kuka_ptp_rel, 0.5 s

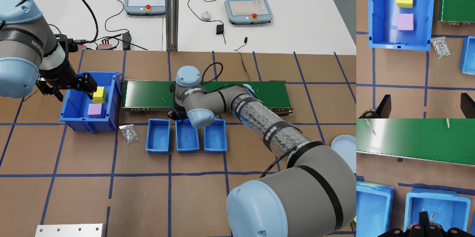R joints 108 -68 99 -123 -88 12, 530 -59 15, 0 0 -100, 13 -99 0, 2. L joints -87 -85 -89 -96 91 0, 461 277 306, 1 -1 -100, 6 -100 1, 88. Camera 77 -17 915, 46 -3 -89, -1 -100 2

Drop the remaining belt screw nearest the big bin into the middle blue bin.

R: PTP_REL {A1 -0.14, A2 -0.61, A3 1.06, A4 -0.46, A5 0.01, A6 -0.68}
R: GRIP(0.0)
